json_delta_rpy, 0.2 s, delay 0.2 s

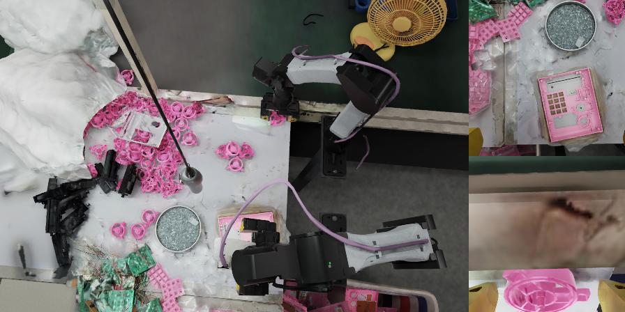R 185 -242 16, -1 21 -98, -100 0 1, 68. L 275 203 310, 46 -1 -89, 1 -100 2, 94. Camera 295 203 1088, 2 -27 -96, -100 -8 0

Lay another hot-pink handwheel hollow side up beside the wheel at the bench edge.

{"right": {"position": {"x": 13.0, "y": 13.2, "z": 21.2}, "rotation": {"roll": -4.6, "pitch": -3.7, "yaw": 3.5}, "grip": 0.77}}
